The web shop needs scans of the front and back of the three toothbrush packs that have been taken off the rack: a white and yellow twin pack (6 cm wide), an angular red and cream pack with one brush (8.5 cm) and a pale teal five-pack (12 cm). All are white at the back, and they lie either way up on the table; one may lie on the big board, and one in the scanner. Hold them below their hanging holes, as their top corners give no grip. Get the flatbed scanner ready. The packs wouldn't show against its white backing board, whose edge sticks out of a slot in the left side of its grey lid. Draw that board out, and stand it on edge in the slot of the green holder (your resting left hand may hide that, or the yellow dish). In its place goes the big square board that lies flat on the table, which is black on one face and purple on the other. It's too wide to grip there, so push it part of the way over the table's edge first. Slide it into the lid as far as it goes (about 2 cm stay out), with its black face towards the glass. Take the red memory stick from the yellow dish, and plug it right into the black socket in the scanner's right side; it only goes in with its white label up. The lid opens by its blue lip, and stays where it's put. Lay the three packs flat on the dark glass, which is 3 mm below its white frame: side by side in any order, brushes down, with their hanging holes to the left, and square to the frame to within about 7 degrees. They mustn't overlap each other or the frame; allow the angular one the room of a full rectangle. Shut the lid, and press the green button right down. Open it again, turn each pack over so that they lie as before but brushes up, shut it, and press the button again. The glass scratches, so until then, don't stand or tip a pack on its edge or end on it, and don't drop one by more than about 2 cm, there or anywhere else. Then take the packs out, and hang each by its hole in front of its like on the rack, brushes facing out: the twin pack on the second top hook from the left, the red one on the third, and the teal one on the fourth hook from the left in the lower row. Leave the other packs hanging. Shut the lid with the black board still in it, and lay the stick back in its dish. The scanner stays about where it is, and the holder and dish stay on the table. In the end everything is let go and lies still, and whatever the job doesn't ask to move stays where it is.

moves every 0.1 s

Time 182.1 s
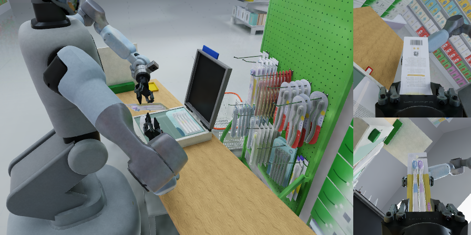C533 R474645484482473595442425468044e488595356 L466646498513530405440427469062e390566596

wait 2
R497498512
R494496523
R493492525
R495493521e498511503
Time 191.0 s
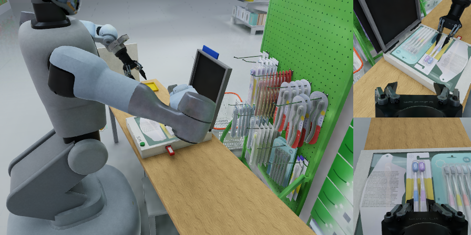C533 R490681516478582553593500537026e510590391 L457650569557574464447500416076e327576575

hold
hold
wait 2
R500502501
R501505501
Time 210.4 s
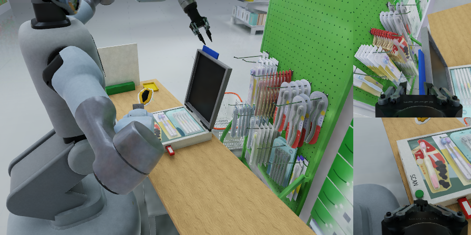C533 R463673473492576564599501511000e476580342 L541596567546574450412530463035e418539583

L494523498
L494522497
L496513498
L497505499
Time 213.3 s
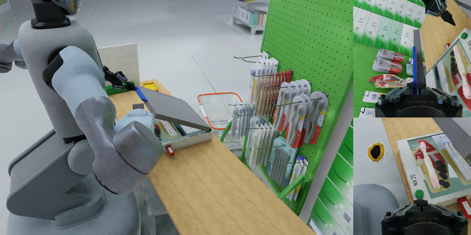C533 R463673473492576564599501511000e476580342 L456639530587525458467594489010e306602530

L481546492503496490500e495505468
L481551493503495494500
L484551494502495496500
L489546496501496495500e504508498
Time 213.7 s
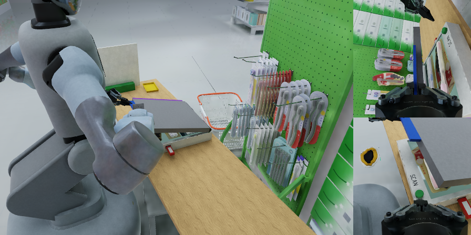C533 R463673473492576564599501511000e476580342 L449659527593514466482598493009e306607516

L493541498501496496500e503502519
L492542498502497498500
L495532499501498498500
L497524500501498499500e505503521
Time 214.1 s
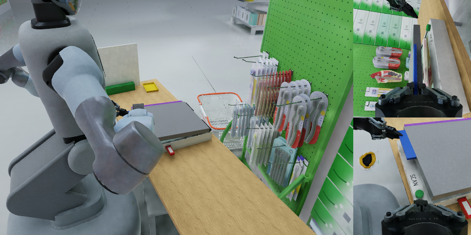C533 R463673473492576564599501511000e476580342 L446672526595511470487599495009e308610520

L499518501e504498528
L498517498501500500500
L499515499
L500513501500499499500e505504512
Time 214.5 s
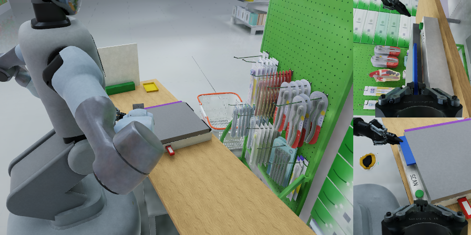C533 R463673473492576564599501511000e476580342 L446677526595510471489599496009e309610526

L500508501e503501513
L499505500
L500502501
L500502501
L500503501
L500503501
L499502501
L499502501
L500503501
L500503501
L499502501
L499502501
L500503501
R499506510 L500503501
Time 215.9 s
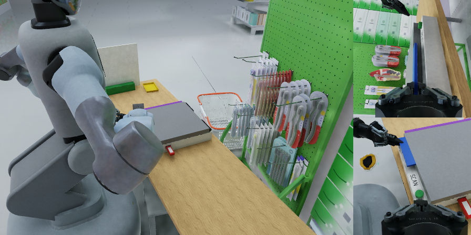C533 R463673473492576564599501511000e476580342 L446678526595509471490599496009e310610529

R498511520 L499502501
R496512522 L499502501
R497513518 L500503501
R498514510 L500503501
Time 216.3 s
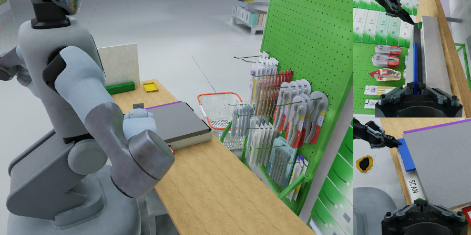C533 R463678481492576564599501511000e481590348 L446678526595509471490599496009e310610529

R499514504 L499502501
R501511500 L499502501
R500507501 L500503501
R500506500 L500503501
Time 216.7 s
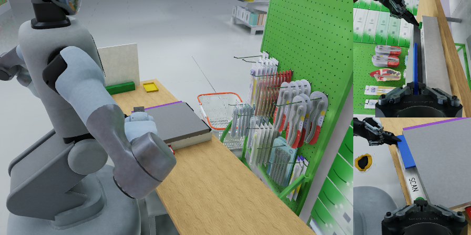C533 R463681481492576564599501511000e482593349 L446678526595509471490599496009e310610529

R500507500 L499502501
R500506500e505499504 L499502501
R500504499e505498504 L500503501
R500504498 L500503501
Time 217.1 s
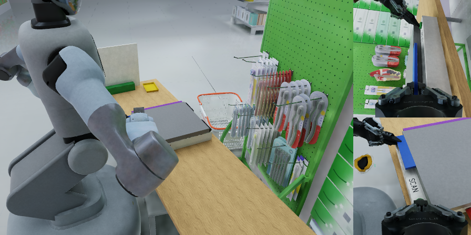C533 R462681482492576565599501511000e483592350 L446678526595509471490599496009e310610529

R500505498 L499502501
R500505498 L499502501
R500504498 L500503501
R500504497 L500503501
R500505497 L499502501
R500504498 L499502501
R500504498 L500503501
R500505497 L500503501
R500505497 L499502501
R500504498 L499502501
R501493498 L500503501
R502481498 L500503501
R505476484 L499502501
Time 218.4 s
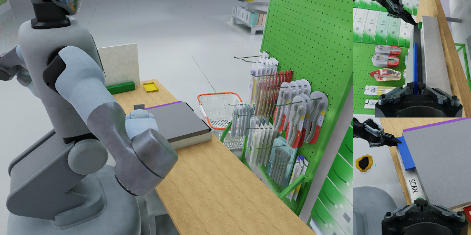C533 R463677480492576564599501511000e481588348 L446678526595509471490599496009e310610529

R507477471 L499502501e501496510
R525479470501503499500 L500503501e501496512
R540477477502504499500 L499503500
R554475480502505499540 L500492501500501502506
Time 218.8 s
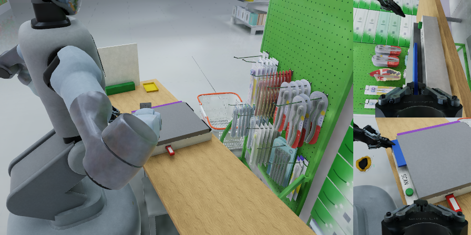C533 R473668469493575566600502508004e472573339 L446678526595509471489599495010e310608532

R560476480502506499540 L501482501499502503506
R563475481503506498540 L502470501499502503500
R563476480502506498533 L505461502498502502500e494469522
R559477481502506499521 L508453503497503502500e496464530
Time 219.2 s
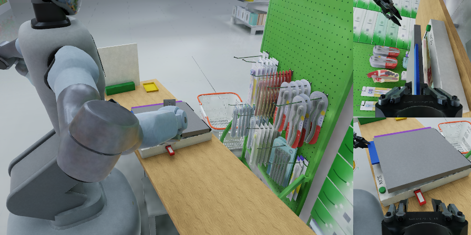C533 R496658460499573568600502500053e465565335 L446669527593515468481598493016e307598538

R554478483502506499510 L511449503498504503500
R539485487501504499500 L516444506497504504500
R526490492501502499500 L520441507496504504500
R512496497 L524440509496504505500e509460535
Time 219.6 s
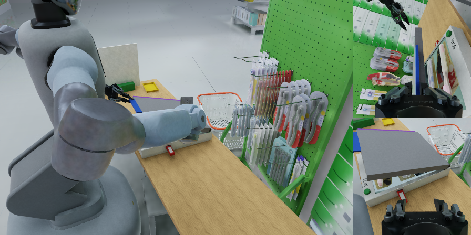C533 R508653456502572569600502496059e463563334 L450653528590522462472595489016e307586547

R506498499 L525443509496504508500e512461535
R502499500 L528447510496503509500
L529448511496502509500
L532450513496501510500
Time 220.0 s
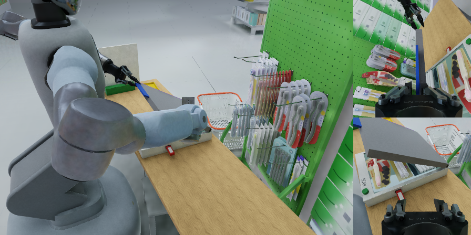C533 R509653455502572569600501495059e463563334 L461632533583534456454586480016e314574561

L535452514497500510500
L537456515497500511500
L539458517496500511500
L542460519496499512500
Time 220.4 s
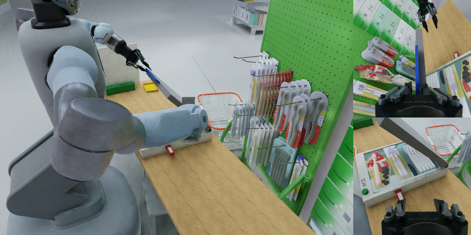C533 R510653455503572570600501495059e463563334 L474618538574547453437573473016e328571575

L543463521497498513500
L546465522497498514500
L547467524497498515500
L549471526497497514500
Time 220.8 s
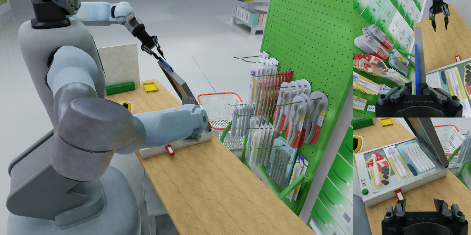C533 R510653455503572570600501495059e463563334 L488609543563560451423556469016e349566589

L551474527497497514500
L552479528498497512500
L553482529499496509500
L550487527500496506500
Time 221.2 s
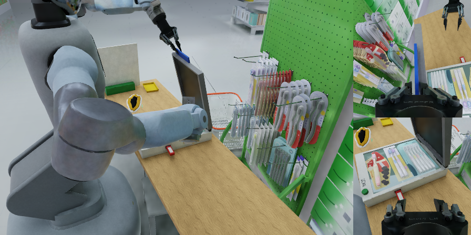C533 R510653455503572570600501495059e463563334 L509602552551570450414538466016e380555595

L549490527501497504500
L544495525500498503500
L542498524499498503500
L535501521498498503500
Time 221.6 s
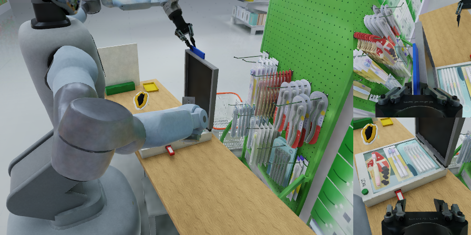C533 R510653455503572570600501495059e463563334 L524601558547573450412534466016e397551593

L531502519499497502500
L527503517499498502500
L525504516
L523504515499498501500
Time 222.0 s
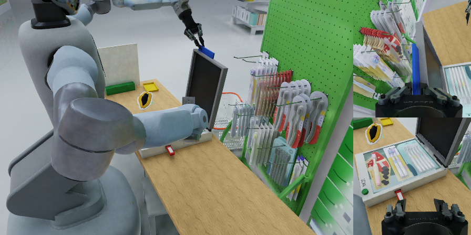C533 R510653455503572570600501495059e463563334 L536602563545573449411530465016e411550589

L521504514499498502500e526495490
L513503510e516495493
L505501507
L500500504
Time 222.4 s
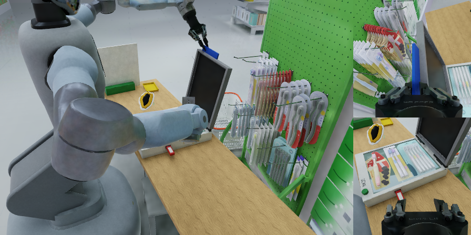C533 R510653455503572570600501495059e463563334 L540603565545573449411529464016e417549587

L500500504
L500500504
L500500504
L500500504
L500500504
L500499503
L500499502
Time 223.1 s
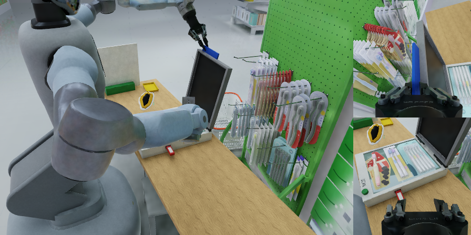C533 R510653455503572570600501495059e463563334 L540603566545574449411529464016e417549587

hold
hold
hold
L504484502500500500511
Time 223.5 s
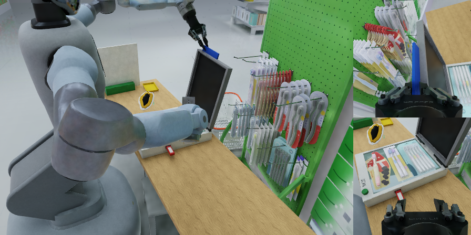C533 R510653455503572570600501495059e463563334 L540602567545574449411528463017e417548587

L507468503500500500511
L506456496501500500507
L501454490501500501500
L490472481502501503540
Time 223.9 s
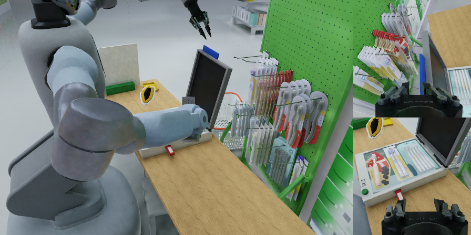C533 R510653456503572570600501495059e463563334 L541589567544575451412528462026e419543584

L481491473504500504540e484478499
L464516457507500508540e471479504
L451530445509501511530
L453538443508503511518
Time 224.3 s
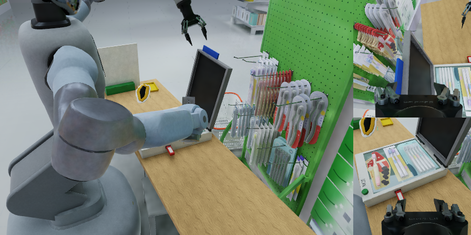C533 R510653456503572570600501495059e463563334 L529592555539583459411522461077e409536586

L461539449507503509508
L470543459506501509500
L475546462506501509500
L483552465507501509500e519490490
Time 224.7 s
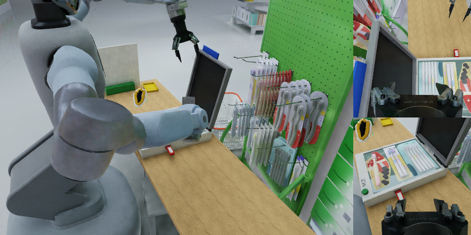C533 R510653456503572570600501495059e463563334 L516610538528591469409515462085e409535585

L487557467507501510500e528489485
L494567473507500511500
L501575475507500511500
L502579476507500511500e556510473
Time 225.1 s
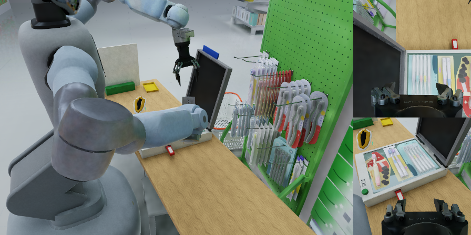C533 R510653456503572570600501495059e463563334 L516637528516597480408507462085e425536578

L503575477506500510500e555511468
L501563485505500507500
L498553488503500506500
L496548489501500504500e525514483
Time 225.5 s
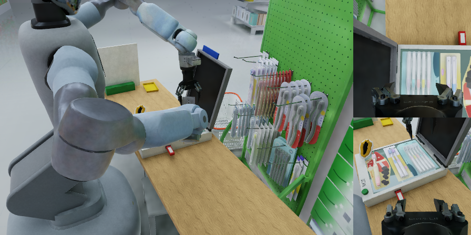C533 R510653456503572570600501495059e463563334 L517661523508599486408502462085e440541569

L495548489501500503500e523512483
L494535495
L495522494
L498509495
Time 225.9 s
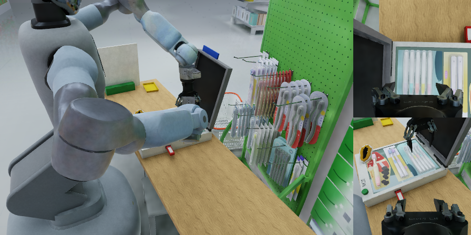C533 R510653456503572570600501495059e463563334 L517672522506599488408501461085e446545565

L498504495e504497495
L498502495e503495495
L499501496
L498500496
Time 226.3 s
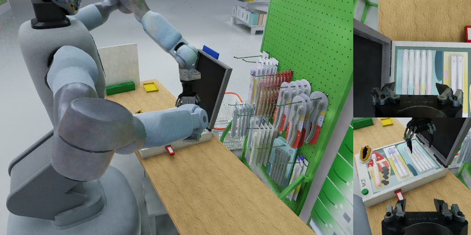C533 R510653456503572570600501495059e463563334 L516673522506599488408501461085e446544564

L498500495
L499500495
L498501495
L498501495
L498501495
L498501495
L498501495
L498500496
L498500497
L499500497
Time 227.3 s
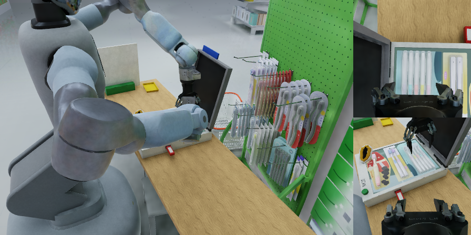C533 R510653456503572570600501495059e463563334 L516673522506599488408500461085e447544564

L499500498
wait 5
L500506498
L500512497
L500515496499501500500
L501515497e507503493
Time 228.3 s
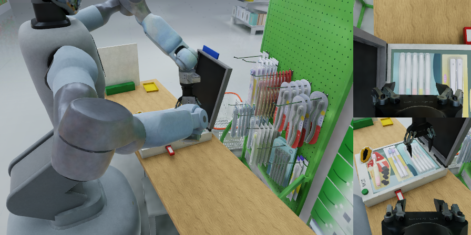C533 R510653456503572570600501495059e463563334 L516677519505599486407499462085e448547563

L501512500e506499492
L501508502
L502505503
L501506501
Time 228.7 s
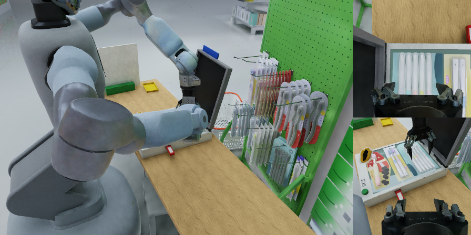C533 R510653456503572570600501495059e463563334 L516680520505599486407499462085e450547561

L500508501
L501508501
L501508501
L501508501e504501496
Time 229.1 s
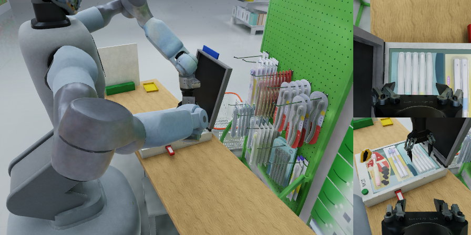C533 R510653456503572570600501495059e463563334 L516683519505599486407499462085e450549561

L501506501e503499495
L501504502
L502501502501500499460
L501501501501500499460
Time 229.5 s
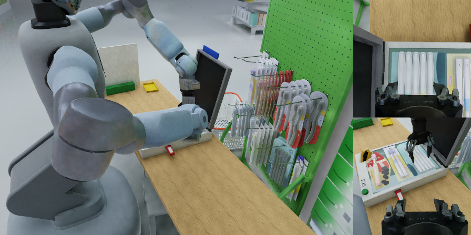C533 R510653456503572570600501495059e463563334 L516684519505599487407500462075e451549560

L500501501500500500460
L500501501500500500460
L500501501500500500460
L500501501500500500460
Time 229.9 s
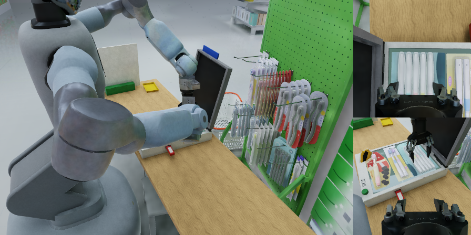C533 R510653456503572570600501495059e463563334 L516684519505599486407500463070e451548560

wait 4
L500486501
L500472501
L497462500501502499490
L492461497502506498490
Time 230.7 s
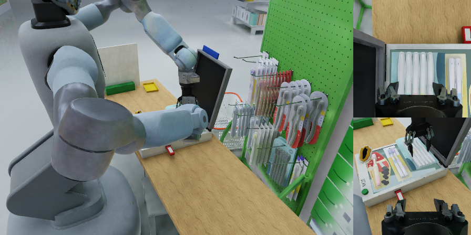C533 R510653456503572570600501495059e463563334 L515675519505599487406500465070e448541561

L475468492503515497490
L463473488504522496490
L456478486504525496490
L458480487505525496490
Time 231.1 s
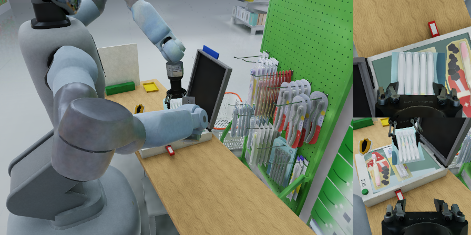C533 R510653456503572570600501495059e463563334 L503665516507599490401506491070e441530562

L463482489506526497490
L468483489506528497490
R501498502501503502530 L473484491508529497490
R502496503501506504530 L476485492509531498490e491483494
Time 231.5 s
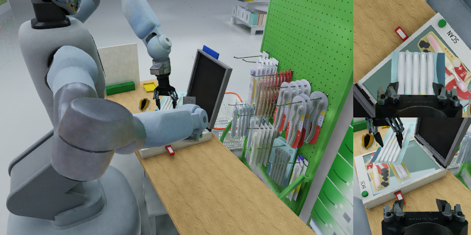C533 R510652456503571570600502493067e463563334 L491659512509599496406510531070e436518558

R504493507502513509522 L482487493509531498490e493489495
R505489511503519513507 L487487492508530498490
R506487513504522515500 L491489494510529498490
R506485514505523516500 L495490496511528497490e500492491
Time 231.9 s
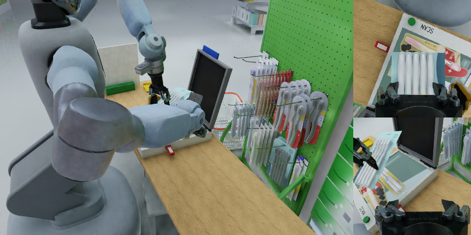C533 R513648460510569572590524464089e463563334 L485654510513599507433504574070e435512552

R505485514504523517500 L498491497511528497490e501498497
R505485515504523517500 L498492494510527498490
R505485516505523516500 L501493496512527498490
R506485515505523516500 L505493498514527497490e507500492
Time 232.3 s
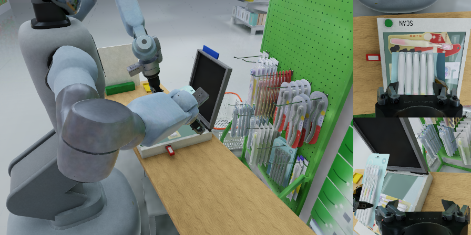C533 R516643465518567572566545441089e464565334 L485652509520597515463493593070e436510548

R505484515505523517500 L508494500515527496490e509506497
R506484515505524517500 L509496496514527496490
R506484515504523517500 L513497498515527496490
R505484516504523517500 L518497502516527495490e512507492
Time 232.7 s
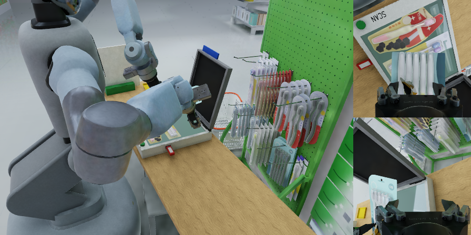C533 R519636472527569568521564426089e470569337 L492649509537589526506469595070e441511542

R507483516505524516500 L523499505516525494490e514515501
R506484516505524517500 L523503502514523494490
R507483518505526518500 L529505505514521493490
R509482520506528519500e527564531 L533506508514520493490e517520499
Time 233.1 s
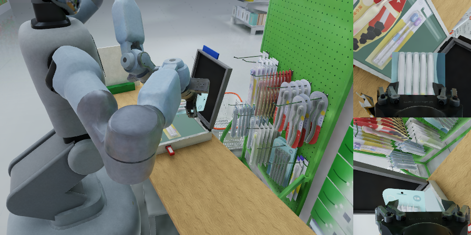C533 R523630477533571562481569430089e478575343 L502649510554579529529451582070e446514539

R505490518505520515500 L537507509514518493490e517527508
R505498513504515512500e512549525 L537508510513516492490
R505504509502506505500 L527506507509512494490
R505508507 L516504506506507497490e505519514
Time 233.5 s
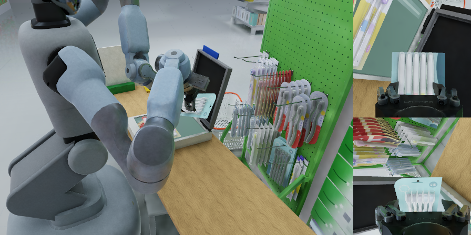C533 R525629484535573559457568440089e485594352 L517651513569567527542432561070e452523539

R503507503e499516506 L508501502503503498490e501515517
R500504501e498513504 L502501500
L502499497
L502499498
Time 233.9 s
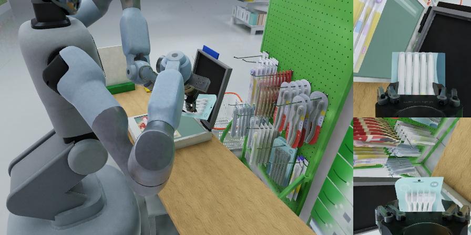C533 R525630484534573559457568440089e485598354 L518652514570566527542431559070e452527543

L502498499
L502498499
L502498499
L502498499
L502498499
L501498499
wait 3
R504510507
R507519513
R506522515e499529516
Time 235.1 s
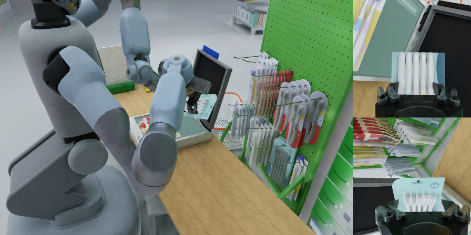C533 R527633487535573558457568440089e486600356 L519652514570566527542431559070e452527543

R506518513e496530516
R504513509
R504508506
R502505504e495514506
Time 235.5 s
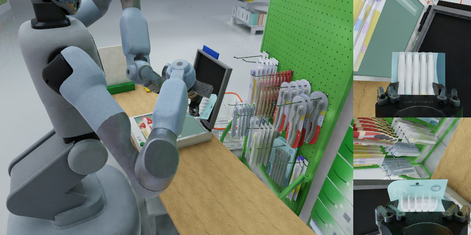C533 R529639491535574558457568440089e485609362 L519651513570566527542431559070e452527543

R501503504e494515506
R500502502
R501501501
R500501501501500500460
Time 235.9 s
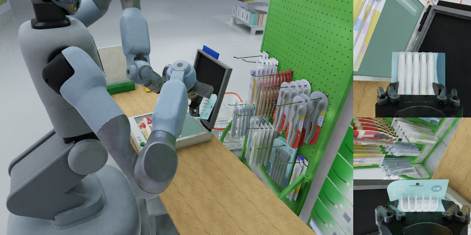C533 R530640492535573559457568440084e484612363 L519651514570566527541431559070e452527543

R500500501501500500460e496505501
R500500500500500500460e497505501
R500500500500500500460
R499500500500500500460
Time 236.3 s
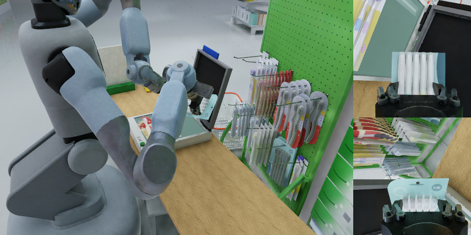C533 R530640492535573559457568441070e483613364 L519651513570566527541431560070e452527543

R499500500500500501460
hold
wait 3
L500500500500500500517
L500500500500500500517
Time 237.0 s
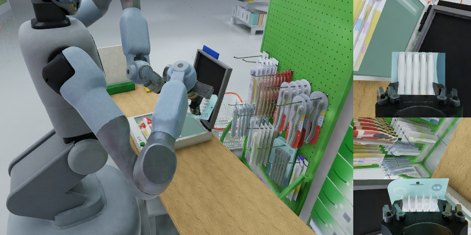C533 R529640492534574559456568440070e484613364 L519651513570566527542431560076e452527543

L500500500500500500514
hold
hold
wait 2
L497497499
